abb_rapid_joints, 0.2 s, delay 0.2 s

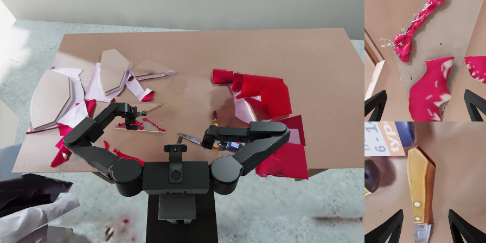R joints -74 54 102 -131 112 11 -71, 270 -173 34, 3 10 -99, -94 35 0, 59. L joints 68 -55 -78 89 67 -51 -69, 420 276 44, 4 -16 -99, -99 -10 -3, 99. Camera -193 -36 1201, 47 1 -88, -1 -100 -2
T_ROB_R: MoveAbsJ [-73.7,54.1,102.4,-131.1,112.0,11.1,-71.1], vmax, fine, tool0;
T_ROB_R: g_MoveTo 59.2;
T_ROB_L: MoveAbsJ [67.8,-55.3,-77.7,88.7,67.2,-50.9,-68.6], vmax, fine, tool0;
T_ROB_L: g_MoveTo 99.3;

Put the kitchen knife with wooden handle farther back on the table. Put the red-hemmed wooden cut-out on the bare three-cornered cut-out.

T_ROB_R: MoveAbsJ [-73.5,54.1,105.5,-129.8,114.1,11.6,-69.0], vmax, fine, tool0;
T_ROB_R: g_MoveTo 59.3;
T_ROB_L: MoveAbsJ [65.1,-53.4,-78.0,86.5,64.7,-51.3,-66.1], vmax, fine, tool0;
